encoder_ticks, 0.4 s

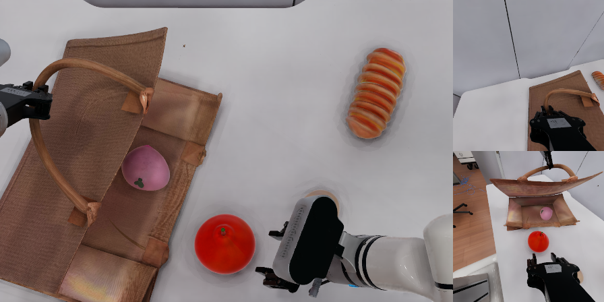R joints 59 83 12 105 -145 33 41, 274 -5 98, 20 50 -84, 93 -36 0, 45. L joints -73 -49 20 -91 -138 -7 191, 470 306 193, 58 -15 -80, -26 -97 0, 13. Camera 103 58 1043, 32 0 -95, 0 -100 0
2714,2993,2185,3243,399,2422,2514,45,1215,1494,2273,1012,482,1969,4218,13

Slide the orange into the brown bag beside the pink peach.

2674,3057,2158,3143,356,2373,2500,44,1215,1494,2273,1012,482,1969,4218,0
